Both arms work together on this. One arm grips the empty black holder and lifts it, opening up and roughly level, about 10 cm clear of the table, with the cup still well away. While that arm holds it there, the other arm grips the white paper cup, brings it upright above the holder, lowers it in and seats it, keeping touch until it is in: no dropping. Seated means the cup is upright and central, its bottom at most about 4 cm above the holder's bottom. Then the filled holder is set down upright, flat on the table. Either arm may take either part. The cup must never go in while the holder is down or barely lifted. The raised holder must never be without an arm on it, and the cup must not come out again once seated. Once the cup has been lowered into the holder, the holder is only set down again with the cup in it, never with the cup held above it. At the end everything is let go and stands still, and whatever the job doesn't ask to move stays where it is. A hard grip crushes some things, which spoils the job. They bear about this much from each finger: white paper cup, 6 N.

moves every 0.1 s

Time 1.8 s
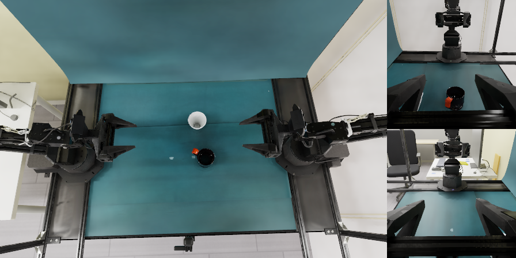C569 R535673309400498495495502600065 L451676308600500504504496400066

R493503505499502496462 L505504503502499504480
R487506511499504492462 L511508506503497507480
R478509519498507487475 L519514511505496512489
R473511525497509484494 L524515514506495515500
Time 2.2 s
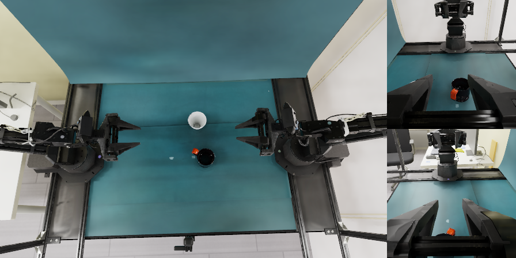C569 R530678313401511500501503600028 L455681311599511507507503400046

R480505518497506489500 L517510511504496511500
R481507518497506489500 L517510510503497511500
R478509522496507487500 L520514509503498513500
R483506518497506490500 L516509508502498510500
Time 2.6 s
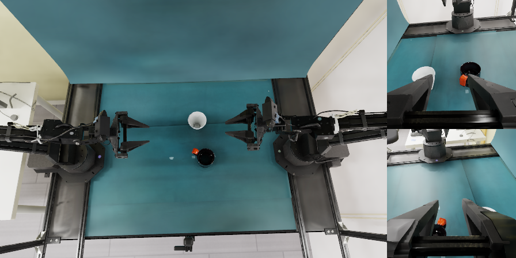C569 R523684319404529507509505599028 L461688314596527511508510401046

R484507520496506490500 L517512507503500511500
R481510522495506488500 L520514506504501513500
R485507519496505491500 L516511506503501510500
R485509521495506490500 L517513505502502510500
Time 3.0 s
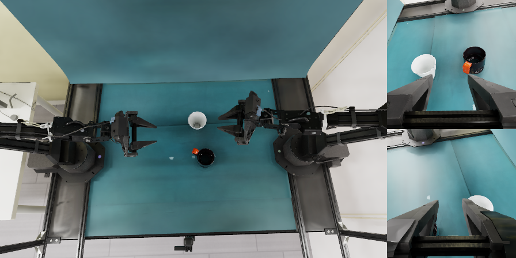C569 R518690325411544512517507598028 L466694316590541511505514401046

R483512523494506488500 L521516504502504512500
R487508519496505491500 L517511503501503509500
R488509521495505491500 L518512502499504509500
R486513523494506488500 L521517501498506511500
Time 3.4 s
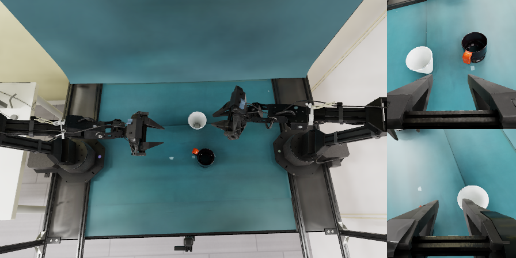C569 R513697332420558514524510597028 L471702317583555507496519402046

R489509520495505491500 L517512500497505508500
R490510521494505491500 L519512499496506507500
R489514524493505489500 L523516497496509509500
R491509520495505492500 L520511498496506507500
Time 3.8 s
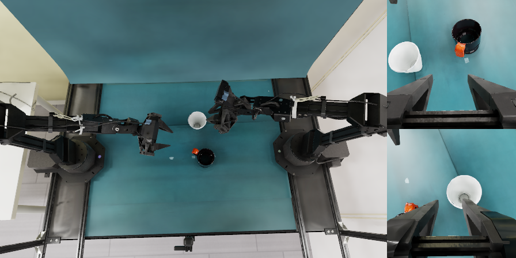C569 R510705339431571514532513594028 L477711317575566498484515403046

R492511520494505492500 L522511498496508505500
R491515522492505490500 L526515495495512505500
R493510520493504492500 L521510497495508503500
R495509520494504493500 L522508497494508501500
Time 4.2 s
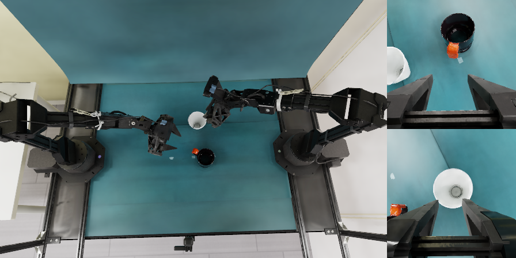C569 R508713345443581511539516591028 L484718316568572486470510405046

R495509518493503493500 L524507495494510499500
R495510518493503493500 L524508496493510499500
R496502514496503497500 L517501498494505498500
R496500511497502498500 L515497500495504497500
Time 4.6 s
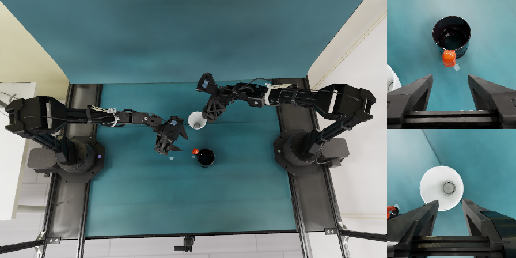C569 R508719350452588506544518588028 L490724315565572475460505409046

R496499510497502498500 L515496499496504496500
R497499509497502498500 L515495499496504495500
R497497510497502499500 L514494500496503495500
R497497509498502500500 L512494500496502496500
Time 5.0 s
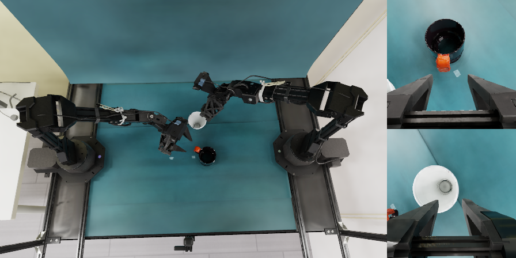C569 R508723352457590503547519586028 L493727315565570469455503411046

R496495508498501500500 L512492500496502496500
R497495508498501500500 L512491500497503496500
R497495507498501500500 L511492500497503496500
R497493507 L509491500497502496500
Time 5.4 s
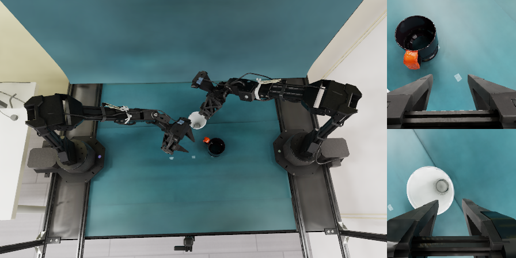C569 R508726354461592500549521585028 L496729314564568465451501413046

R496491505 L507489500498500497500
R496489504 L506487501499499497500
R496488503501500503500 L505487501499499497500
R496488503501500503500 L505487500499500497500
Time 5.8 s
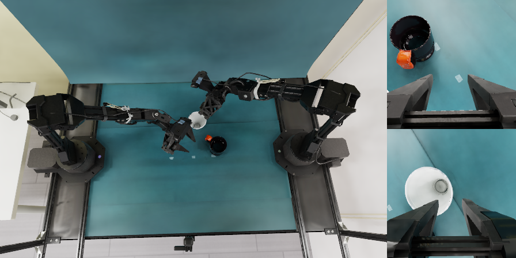C569 R508726354461592500549521585028 L496729315565568465451502413046

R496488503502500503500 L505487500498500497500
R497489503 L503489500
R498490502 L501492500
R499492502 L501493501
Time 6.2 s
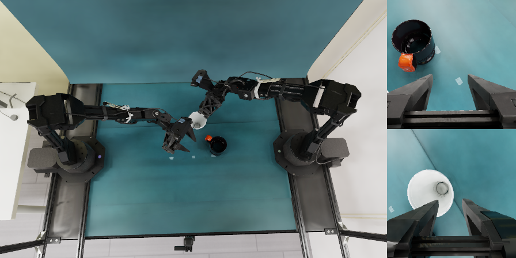C569 R507724355460591500549521585028 L497727314565566464451501413046

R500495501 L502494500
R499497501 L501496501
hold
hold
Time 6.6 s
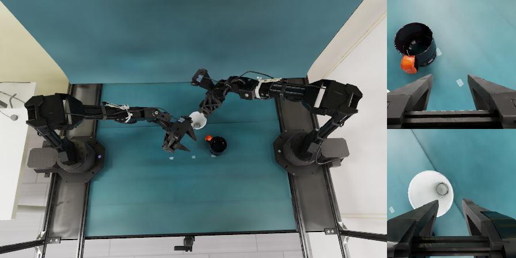C569 R507723355459591501549521585028 L497726315566566464451501413046

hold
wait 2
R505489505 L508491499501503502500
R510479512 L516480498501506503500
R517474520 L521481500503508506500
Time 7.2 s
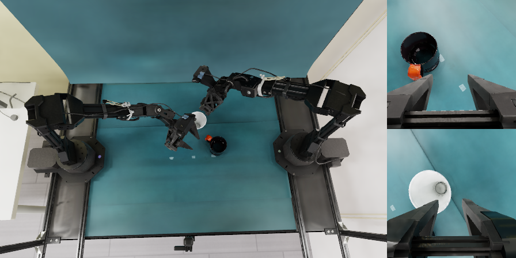C569 R509719357459591501548521585028 L501720315564567462449500414046

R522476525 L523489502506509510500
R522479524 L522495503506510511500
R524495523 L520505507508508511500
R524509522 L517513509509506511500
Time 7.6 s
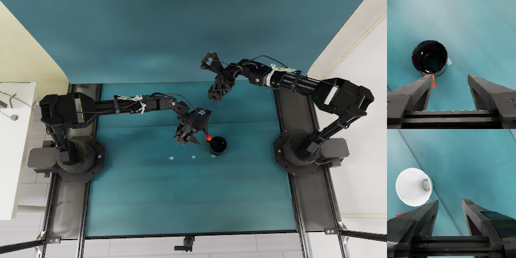C569 R516713367458591502548520585028 L508717319552576462442499418046

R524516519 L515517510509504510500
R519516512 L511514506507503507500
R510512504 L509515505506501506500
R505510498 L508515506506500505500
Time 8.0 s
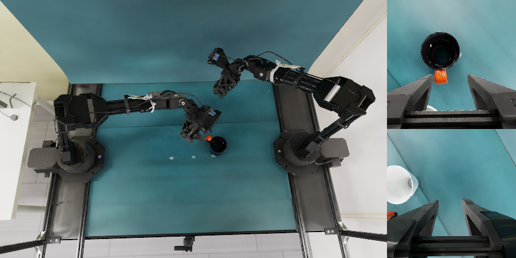C569 R521715373457590503549520585028 L512720323544583467441500419046

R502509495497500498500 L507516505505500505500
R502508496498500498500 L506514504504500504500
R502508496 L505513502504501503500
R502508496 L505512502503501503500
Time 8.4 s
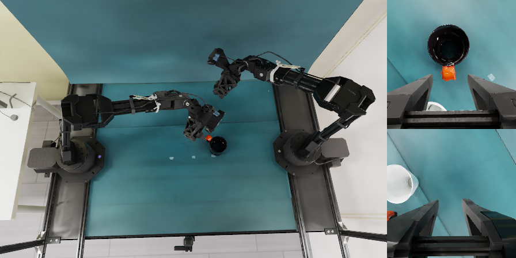C569 R521715372458591503549520585028 L513724326541587472442501418046

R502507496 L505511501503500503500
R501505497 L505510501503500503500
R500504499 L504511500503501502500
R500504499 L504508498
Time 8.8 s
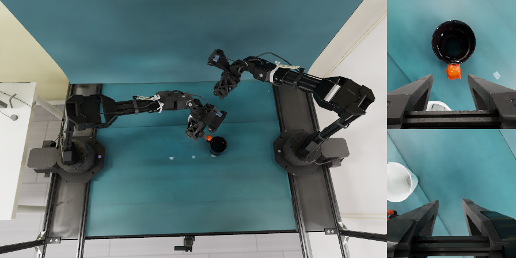C569 R521716372459591502549520585028 L514726328539589474443501418046

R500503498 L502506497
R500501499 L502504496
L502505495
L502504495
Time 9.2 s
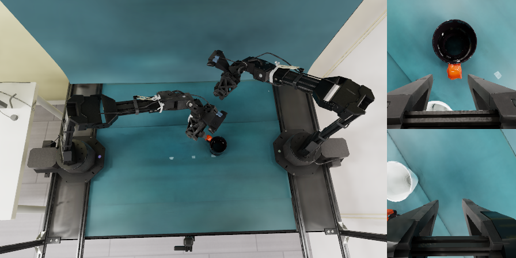C569 R521717371459591501549521585028 L514726328538589474443501418046

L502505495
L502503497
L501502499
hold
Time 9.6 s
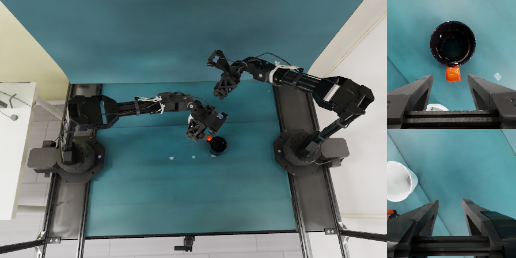C569 R521717371459591501549521585028 L515727327538589474442502419046

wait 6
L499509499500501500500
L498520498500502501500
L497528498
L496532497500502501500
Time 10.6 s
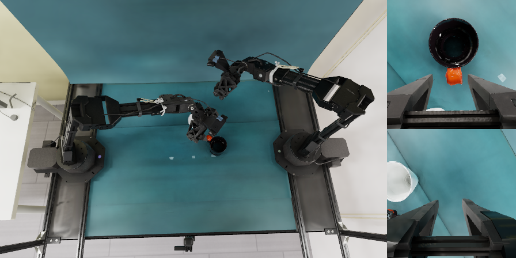C569 R521717371459591501549521585028 L515732327538589475441502419046

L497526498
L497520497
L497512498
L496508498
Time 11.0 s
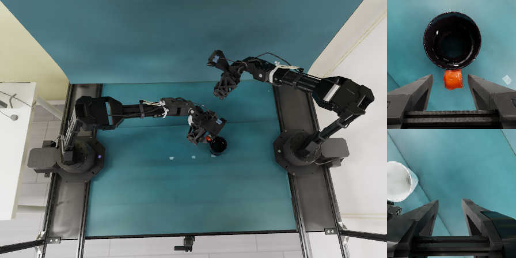C569 R521717371459591501549521585028 L515738327538589475440503420046

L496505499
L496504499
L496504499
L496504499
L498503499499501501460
